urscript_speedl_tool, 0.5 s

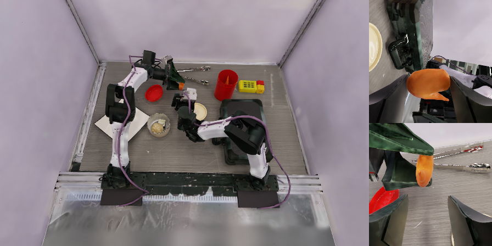R 3 808 579, 0 -1 100, 99 17 0, 50. L -4 801 642, 97 24 -1, 24 -97 -1, 52. Camera 981, 1 88 47, 100 -1 0

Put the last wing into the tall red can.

speedl(in_tool([-0.016, 0.002, 0.021, -0.01, -0.01, 0.00]), a=5) # right
rq_move(108) # right
speedl(in_tool([0.000, 0.000, 0.000, 0.00, 0.00, 0.00]), a=5) # left
rq_move(161) # left
